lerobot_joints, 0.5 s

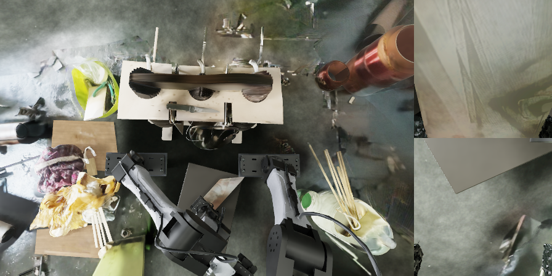R joints 160 123 77 -45 0 109, -353 -106 409, 1 -1 -100, 78 -63 1, 94. L joints -129 150 61 -2 -3 91, -189 -12 206, 4 -1 -100, 65 76 2, 75. Camera -2 -11 1192, 13 0 -99, 1 -100 0
{"right_j1.pos": 160.3, "right_j2.pos": 122.5, "right_j3.pos": 77.3, "right_j4.pos": -45.0, "right_j5.pos": -0.4, "right_j6.pos": 108.8, "right_grip.pos": 100, "left_j1.pos": -128.9, "left_j2.pos": 150.0, "left_j3.pos": 61.2, "left_j4.pos": -2.1, "left_j5.pos": -2.7, "left_j6.pos": 91.2, "left_grip.pos": 80}

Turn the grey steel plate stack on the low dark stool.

{"right_j1.pos": 160.3, "right_j2.pos": 122.5, "right_j3.pos": 77.3, "right_j4.pos": -45.0, "right_j5.pos": -0.4, "right_j6.pos": 108.8, "right_grip.pos": 100, "left_j1.pos": -127.8, "left_j2.pos": 149.9, "left_j3.pos": 61.5, "left_j4.pos": -2.1, "left_j5.pos": -1.0, "left_j6.pos": 62.5, "left_grip.pos": 58}
